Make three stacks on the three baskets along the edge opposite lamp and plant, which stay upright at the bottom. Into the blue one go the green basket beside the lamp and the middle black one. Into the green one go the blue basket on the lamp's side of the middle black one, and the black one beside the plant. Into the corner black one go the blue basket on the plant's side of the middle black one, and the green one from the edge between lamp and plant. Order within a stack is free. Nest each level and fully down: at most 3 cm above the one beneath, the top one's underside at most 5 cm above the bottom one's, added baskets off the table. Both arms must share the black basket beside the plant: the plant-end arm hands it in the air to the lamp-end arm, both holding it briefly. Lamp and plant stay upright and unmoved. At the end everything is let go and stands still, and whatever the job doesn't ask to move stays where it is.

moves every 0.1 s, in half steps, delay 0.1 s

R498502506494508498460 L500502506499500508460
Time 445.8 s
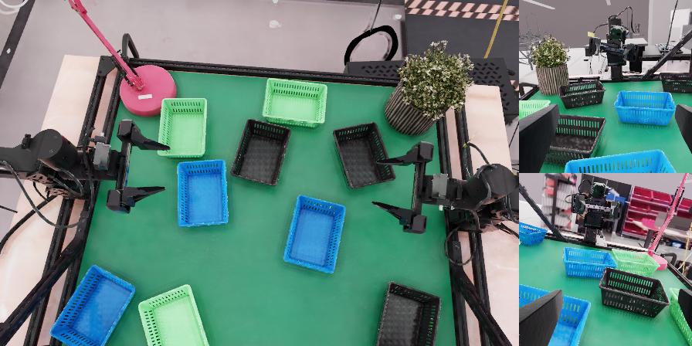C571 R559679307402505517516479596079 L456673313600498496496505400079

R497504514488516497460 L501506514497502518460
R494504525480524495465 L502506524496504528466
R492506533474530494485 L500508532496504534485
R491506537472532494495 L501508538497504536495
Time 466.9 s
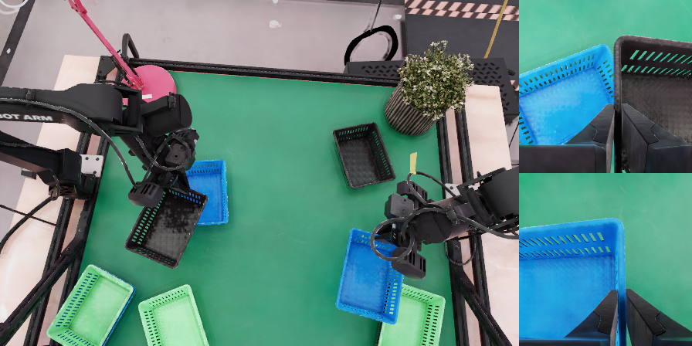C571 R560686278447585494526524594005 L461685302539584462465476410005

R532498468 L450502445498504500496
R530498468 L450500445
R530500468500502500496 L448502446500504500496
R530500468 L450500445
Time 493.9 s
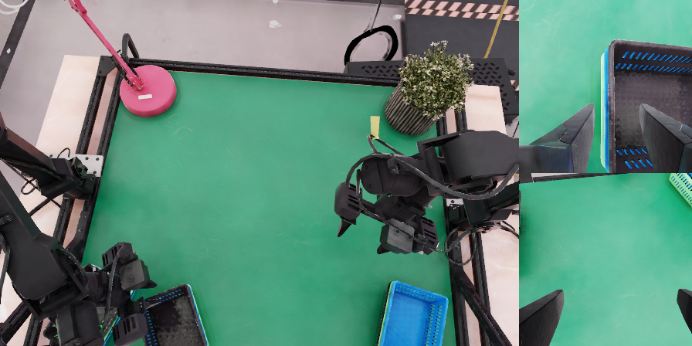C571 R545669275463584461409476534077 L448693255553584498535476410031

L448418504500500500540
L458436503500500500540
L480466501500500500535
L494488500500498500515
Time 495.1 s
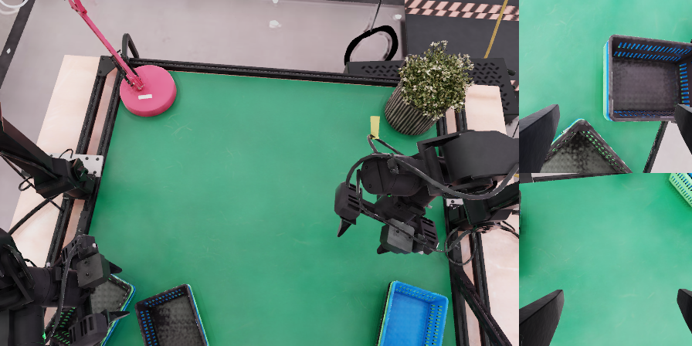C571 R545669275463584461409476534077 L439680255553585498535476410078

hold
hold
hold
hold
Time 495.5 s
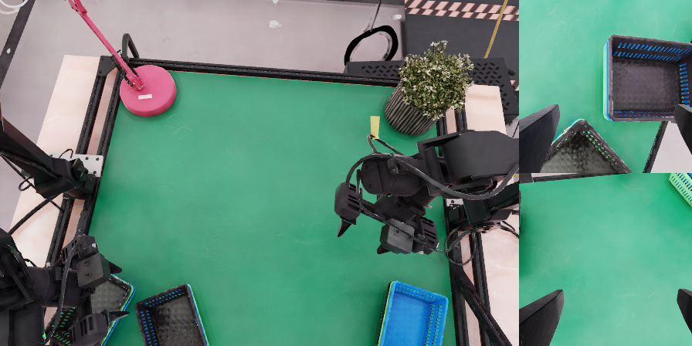C571 R545669275463584461409476534077 L439680255553585498536476410078

hold
hold
hold
hold
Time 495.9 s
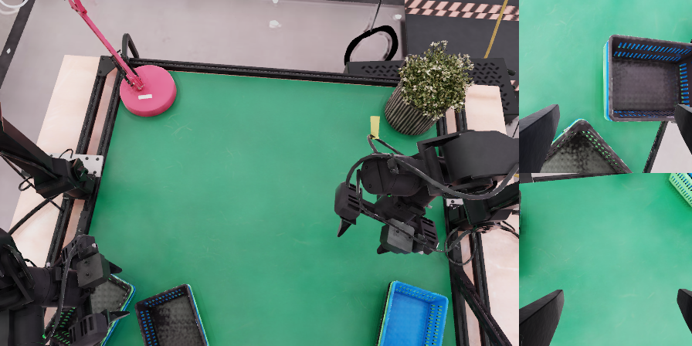C571 R545669275463584461409476534077 L439680255553585498536476410078

done
